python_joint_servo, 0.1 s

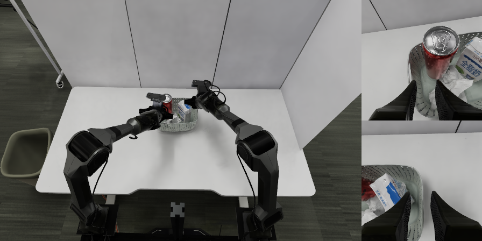R joints 30 119 -94 -21 38 39, 486 -80 147, 58 10 -81, 7 -99 -8, 25. L joints -36 107 -70 56 30 -71, 434 100 141, 68 -1 -73, -10 -99 -8, 24. Camera -146 -15 959, 55 1 -84, 3 -100 1
right.servo_j([0.519, 2.072, -1.633, -0.360, 0.658, 0.683])
right.gripper.move(0.025)
left.servo_j([-0.623, 1.863, -1.218, 0.979, 0.520, -1.245])
left.gripper.move(0.024)

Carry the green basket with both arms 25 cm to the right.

right.gripper.move(0.024)
left.servo_j([-0.584, 1.854, -1.196, 1.085, 0.485, -1.436])
